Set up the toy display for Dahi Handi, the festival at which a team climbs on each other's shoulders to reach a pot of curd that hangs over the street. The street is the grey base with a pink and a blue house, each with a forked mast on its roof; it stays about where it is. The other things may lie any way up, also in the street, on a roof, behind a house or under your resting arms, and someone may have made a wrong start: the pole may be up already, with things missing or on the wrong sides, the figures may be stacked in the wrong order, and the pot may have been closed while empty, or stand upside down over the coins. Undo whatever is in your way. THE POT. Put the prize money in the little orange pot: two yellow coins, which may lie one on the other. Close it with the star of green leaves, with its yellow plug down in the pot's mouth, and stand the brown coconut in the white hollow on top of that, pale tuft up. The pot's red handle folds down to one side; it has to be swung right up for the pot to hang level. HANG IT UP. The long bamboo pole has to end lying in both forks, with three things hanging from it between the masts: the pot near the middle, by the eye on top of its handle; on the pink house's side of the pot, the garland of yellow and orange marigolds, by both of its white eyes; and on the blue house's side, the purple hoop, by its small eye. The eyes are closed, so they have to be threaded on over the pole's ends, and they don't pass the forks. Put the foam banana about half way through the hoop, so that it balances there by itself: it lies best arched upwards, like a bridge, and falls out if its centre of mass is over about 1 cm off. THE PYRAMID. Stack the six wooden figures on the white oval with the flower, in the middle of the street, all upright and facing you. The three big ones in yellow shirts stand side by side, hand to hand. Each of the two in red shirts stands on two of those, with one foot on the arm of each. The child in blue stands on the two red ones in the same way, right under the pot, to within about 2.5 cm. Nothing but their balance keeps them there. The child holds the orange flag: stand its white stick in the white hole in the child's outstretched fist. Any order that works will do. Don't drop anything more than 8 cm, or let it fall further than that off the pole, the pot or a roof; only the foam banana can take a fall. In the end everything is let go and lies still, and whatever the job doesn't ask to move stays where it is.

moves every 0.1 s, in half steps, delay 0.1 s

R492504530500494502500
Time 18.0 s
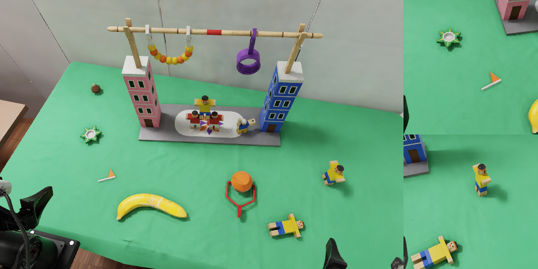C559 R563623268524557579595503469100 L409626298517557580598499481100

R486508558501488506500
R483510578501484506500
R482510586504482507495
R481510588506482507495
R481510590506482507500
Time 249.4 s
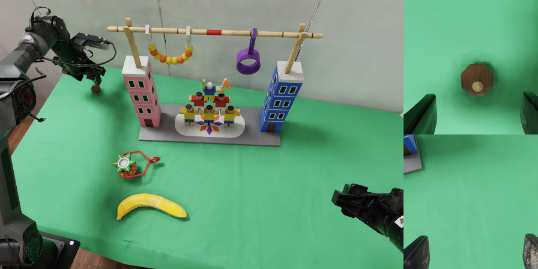C559 R570619292518579559594504466067 L402669400504598521596503471059

L503514503500498500500
L503530505500496500500
L503528505
L504538507
L502542508500494500500
L502538508
L502536508
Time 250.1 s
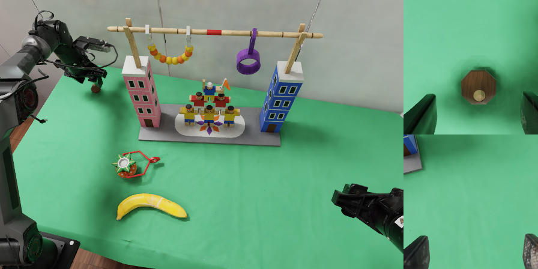C559 R570619292518579559594504466067 L402674401503598521596502473059

L503532505
L504530507
L503526505
L503526505
L504526507
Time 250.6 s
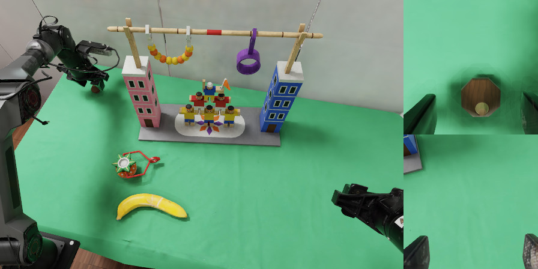C559 R570619292518579559594504466067 L402677402503598521596502473059

L505526505
L505520505
L505514505
L505512503
L505512503
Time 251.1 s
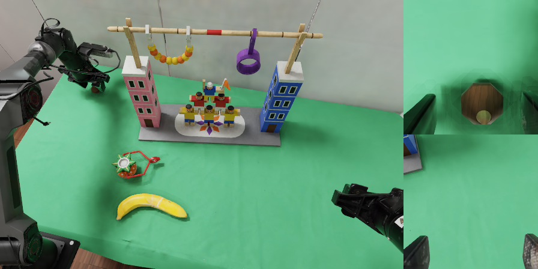C559 R570619292518579559594504466067 L402679402503598521596502473059

L505512505
L505510503
L502508500500500500460
L500502500500500500460
L498500500500500500460
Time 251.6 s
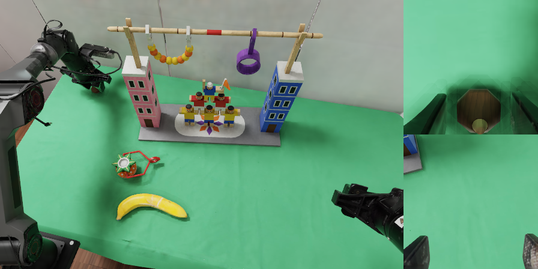C559 R570619292518579559594504466067 L403681402503598521596502474029

L498498500500500500472
L498498500500500500472
L498498500500500500472
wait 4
L500476500
L502452500
L505450476502502500490
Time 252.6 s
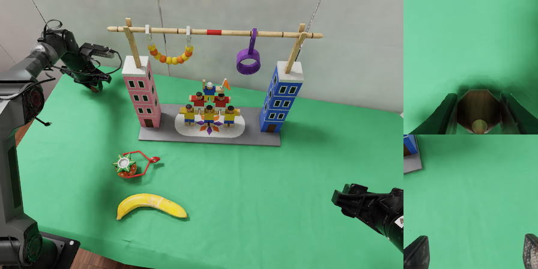C559 R570619292518579559594504466067 L403679403503598522596503474029

L508454453502504500490
L514466433
L520476426504506499490
L526482424503506497490
L528480426502506498490
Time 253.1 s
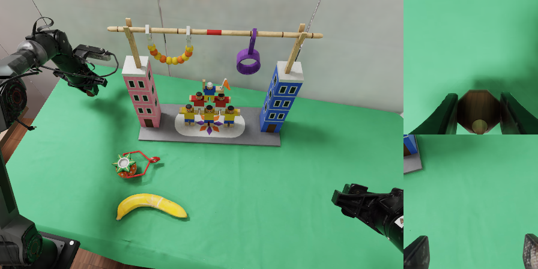C559 R570619292518579559594504466067 L405673389504598520596502472029

L528476426
L528474422502504498490
L527474420
L527474420502504498490
L530474422
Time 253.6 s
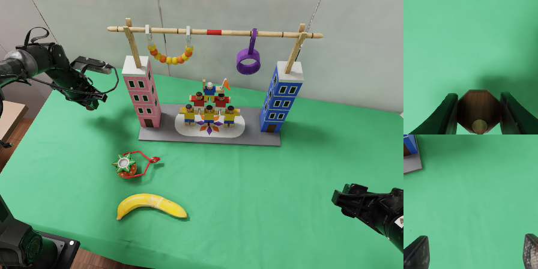C559 R570619292518579559594504466067 L409668372505598519595501469029

L532476421502504498490
L533478421
L535478420502504498490
L542480423
L547482426502504498490
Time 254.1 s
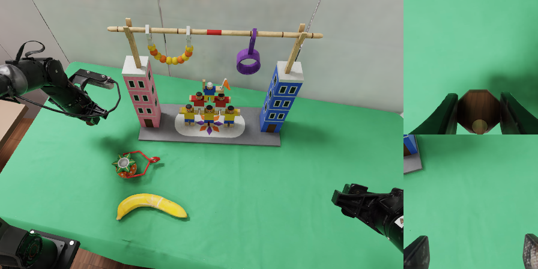C559 R570619292518579559594504466067 L416663355506598519594501465029

L549484427
L532488452
L535490453502502500490
L542490450502504500490
L551490437502506500490
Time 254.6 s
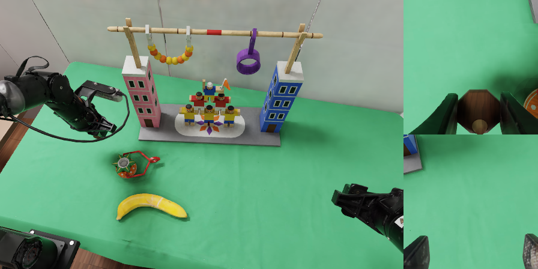C559 R570619292518579559594504466067 L425660343508598519593499464029

L555494436502508502490
L554496441502506502490
L546498451502506502490
L538502461505504503490
L530506469505504503490
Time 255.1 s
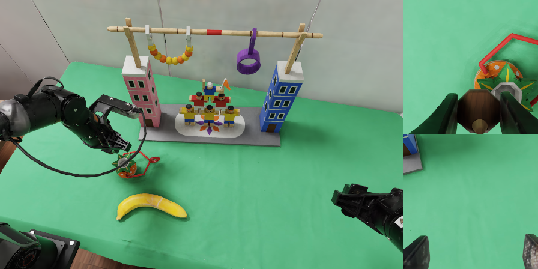C559 R570619292518579559594504466067 L436659332508598519591500459029

L525508474505504503490
L520506479505504503490
L511504487
L505508495
L502512498
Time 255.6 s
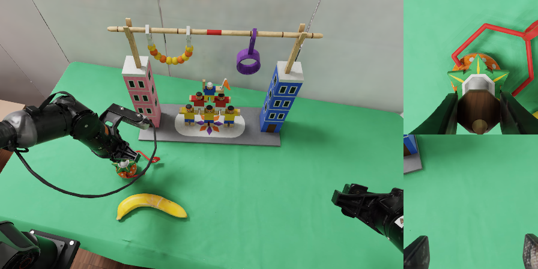C559 R570619292518579559594504466067 L440660328507598520590502457029

L500518500
L498522498
L498524498
L498518498
L498512498
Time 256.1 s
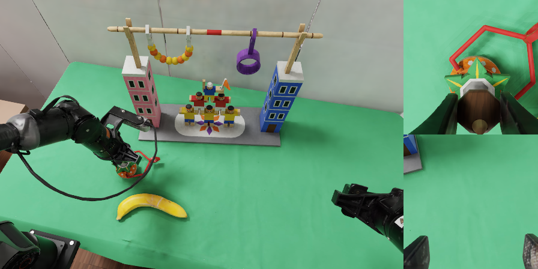C559 R570619292518579559594504466067 L440663329508597521590502457029

L498508498
L497508497
L497508497
L498506498
hold
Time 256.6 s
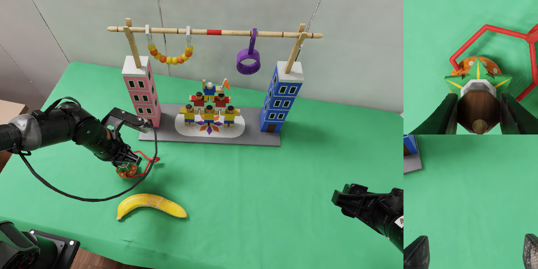C559 R570619292518579559594504466067 L440664328507597521590503457029

hold
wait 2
L500506500
L500510502
L500514502
L500514502
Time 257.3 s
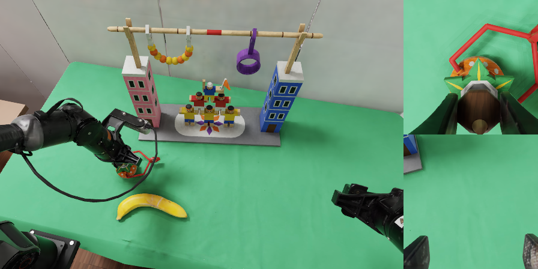C559 R570619292518579559594504466067 L440665328507597521590503457029

L500514502
L500514502
L500512502
L500512500
L498508500
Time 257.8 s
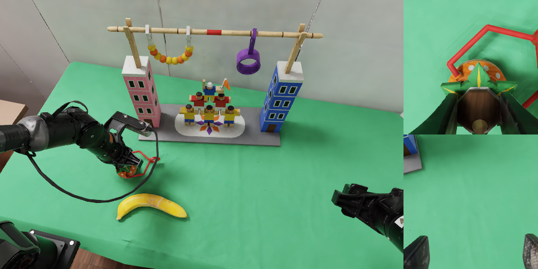C559 R570619292518579559594504466067 L440668329507597521590503457029

L498504500
L500500500
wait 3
L500500500500500500516
L500500500500500500516
L500500500500500500513
hold
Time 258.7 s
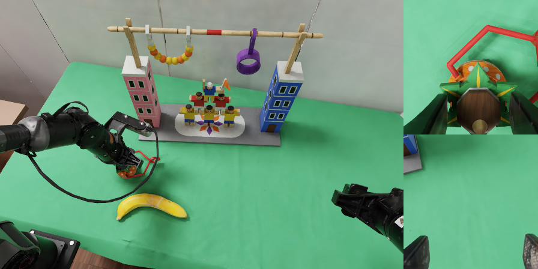C559 R570619292518579559594504466067 L440668329507597521590503457044

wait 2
L497476497
L496454491
L493434487
L495424485
L495446505516504498508
L497470523532508495508
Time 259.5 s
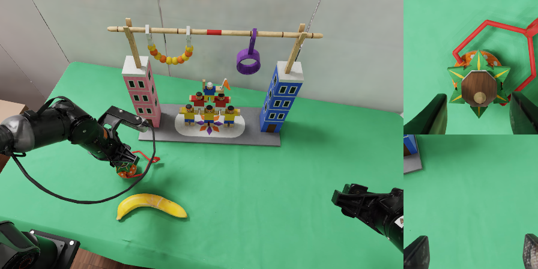C559 R570619292518579559594504466067 L439659327507597523590504457048

L489486554544508494512
L485490577550510493509
L489488562536506494500
L481490564534506495508
L468494569536508494508
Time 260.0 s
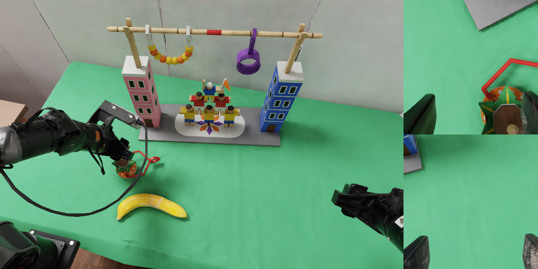C559 R570619292518579559594504466067 L436658339512588547587513453064

L467496563534508495500
L457506557532514495509
L448516551529518493508
L455516539523518495500
L455522518521526493508
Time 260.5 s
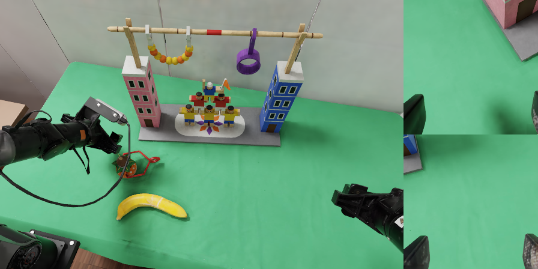C559 R570619292518579559594504466067 L426662351519576563584520450075

L448530504519532492508
L462524496513526493500
L470526478510530490509
L467530464508534488508
L474524467506530490500
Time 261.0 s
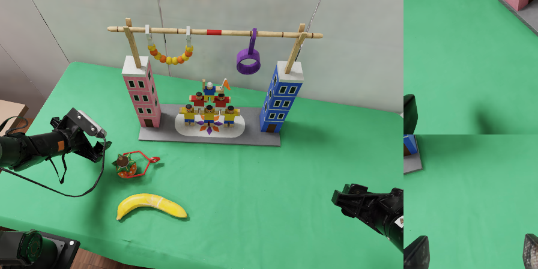C559 R570619292518579559594504466067 L418668349536569563575519436091

L488522454506536488500
L489522443505540485500
L503522432503544479500
L523520427503548477500
L541512435503544475500
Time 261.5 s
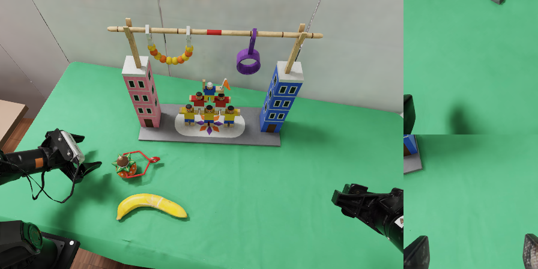C559 R570619292518579559594504466067 L418674338560562550556511418091

L548506448503538477500
L545500463504530481500
L538500477503522485500
L532498487503518487500
L527498492504516489500
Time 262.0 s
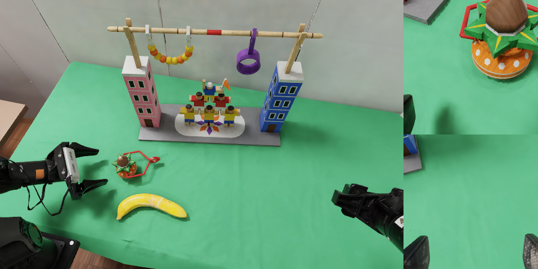C559 R570619292518579559594504466067 L427675330577552536540504408091

L522498497504512491500
L520498498503510493500
L518498498503510495500
L516498500503510495500
L516500500503510493500
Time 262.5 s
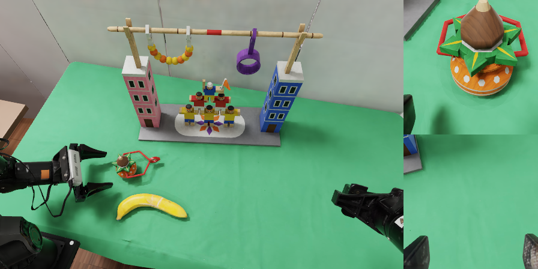C559 R570619292518579559594504466067 L432675328582549530533502406091

L513498501503506495500
L507498503503504497500
L501498504
L499498504
L499498506
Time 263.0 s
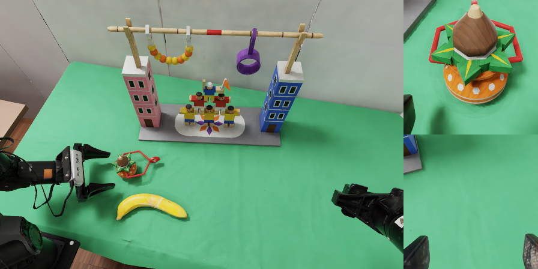C559 R570619292518579559594504466067 L434676328584547528531501405091

L499498506
L499498504
hold
hold
hold
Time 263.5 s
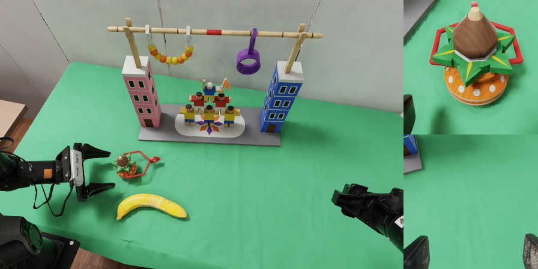C559 R570619292518579559594504466067 L434675328584546528530502405091

hold
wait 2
L515506503
L530512506
L524510507
L523512509
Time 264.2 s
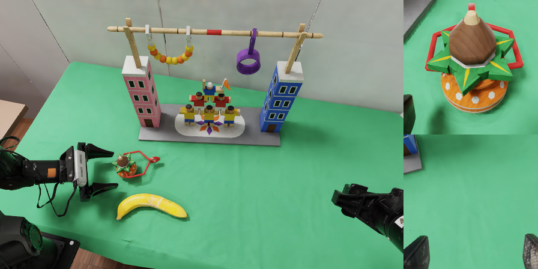C559 R570619292518579559594504466067 L437676329584546527528503404091

L524512507
L524512505500498502500
L520510506
L517510504
L515510505
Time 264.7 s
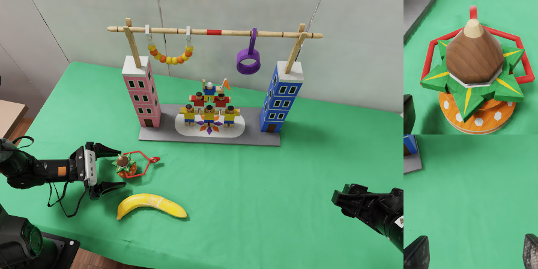C559 R570619292518579559594504466067 L441679330584547527528504404091

L513508503
L511508504
L512510506
L510510506
L505506505
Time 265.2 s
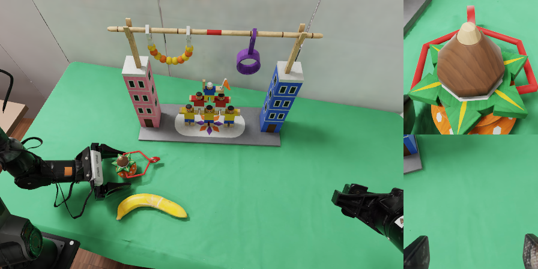C559 R570619292518579559594504466067 L443681330584547527529503404091

L503502503
L501500504
hold
hold
L500500502500498500460
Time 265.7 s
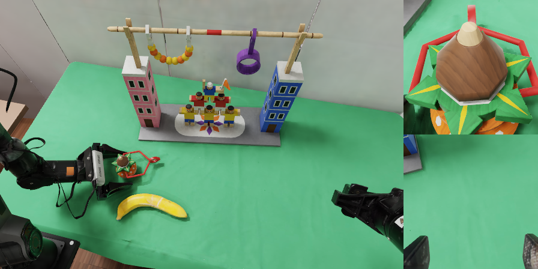C559 R570619292518579559594504466067 L444681331584547527529504404091

L500500502500500500460
L500500500500500500460
L500500500498500500460
L500500500498500500460
L500500500500500500460
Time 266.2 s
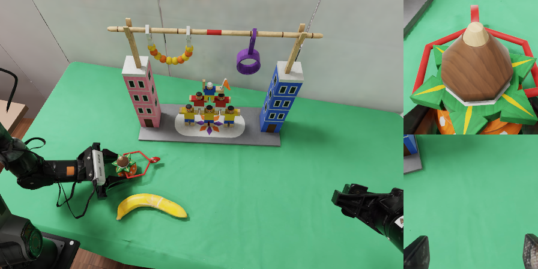C559 R570619292518579559594504466067 L444681331584547528530503405057

hold
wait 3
R487514513493506514495 L498476502
R475530524483514526495 L499452504
R466536530481520533491 L529452500500504500490
R462540531477522534494 L559464491498508498490
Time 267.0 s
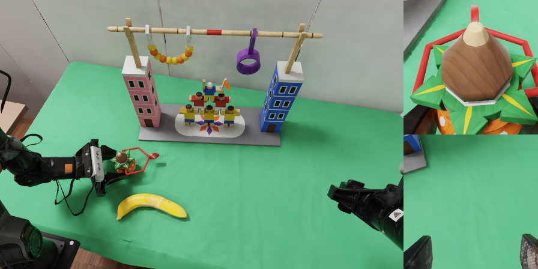C559 R567622295512583554591512461060 L445675333584547528530505405057

R470530523481518527500 L560482486496510501490
R470526521482516522494 L563488490496506501490
R468526520482514522494 L570490492498506498490
R462528523483516524500 L580490492498506498490
R471520515487512517500 L555492500
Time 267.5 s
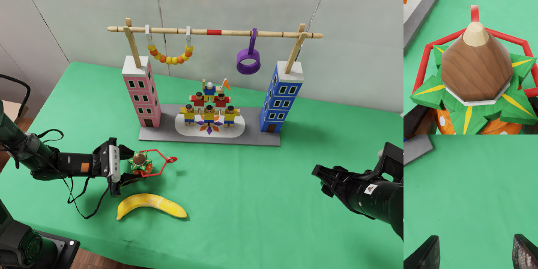C559 R562629300504591542583520449052 L460673328586547519520502402057

R467520516486514518493 L555492500502502498490
R461522519484516520493 L565494498502504498490
R456528522481518523500 L580494492503506497490
R467520516486514518500 L556496496
R461522517484514518494 L554506492500500498490
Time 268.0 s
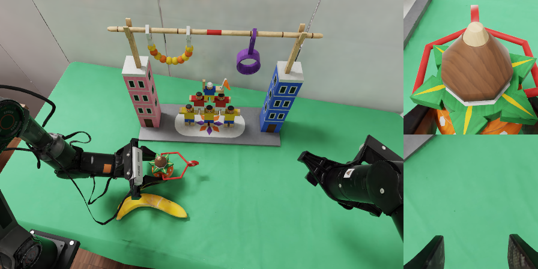C559 R555634304496594533574525438045 L474672325588545515515504401057

R451526521482518520494 L563512488500502498490
R451528519480518521500 L565514487500504498490
R442532523477522526494 L542508495
R432534527475524526494 L517502502
R443526521480520521500 L503500505
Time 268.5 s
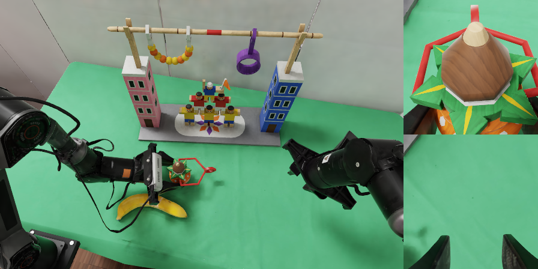C559 R546640309487597523563526426034 L483674323589545512513503401057

R441528519478522521500 L501500506
R436530525477524524500 L501500506
R443526521480520519500 L501500506
R439526520478520521500 L501500504
R431528524476522522500
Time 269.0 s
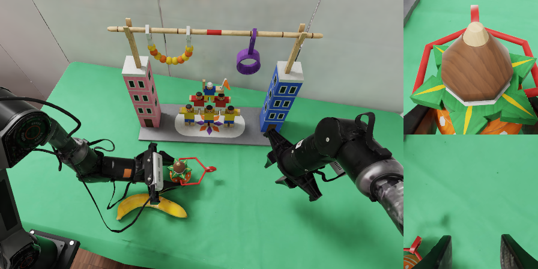C559 R536646314477597513548523415034 L483674323589545513513503401057

R441524519480520519500
R435526521478522519500
R430528524476524522500
R439524520478520519500
R437526520478522519500
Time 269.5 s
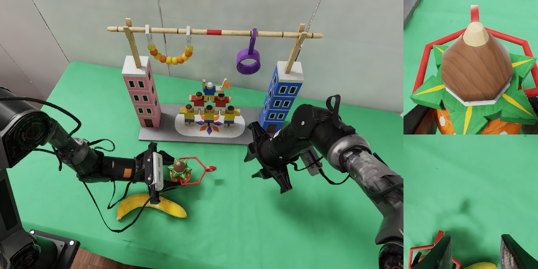C559 R523652320466594504531515406034 L484674324589545513513503401057

R437524520478522519500
R436524518477520517500
R455516510484514512500
R461512507486510511500
R465510508488510511500
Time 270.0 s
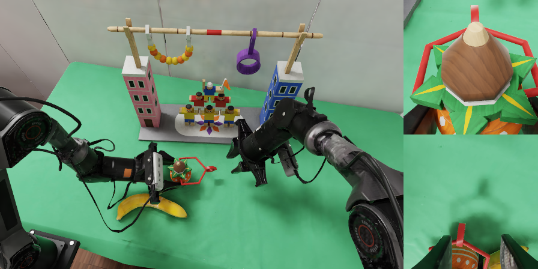C559 R514657323457590499519507402034 L484674324589545513513503401057

R465510508488510511500
R468508505488510509500
R472508504489508507500
R474506504491506506500
R474506502491506506500
